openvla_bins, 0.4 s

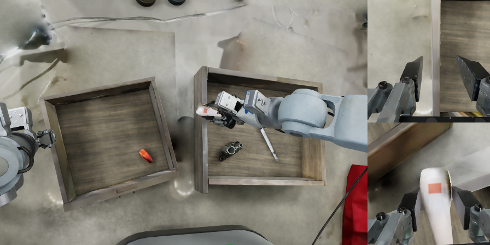R 69 -35 754, -62 -6 78, 31 -94 18, 37. L -363 35 632, -26 -9 96, 94 -24 23, 40. Camera 871, 21 -11 -97

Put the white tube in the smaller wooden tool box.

85 139 117 128 128 128 0 128 128 128 128 128 128 99
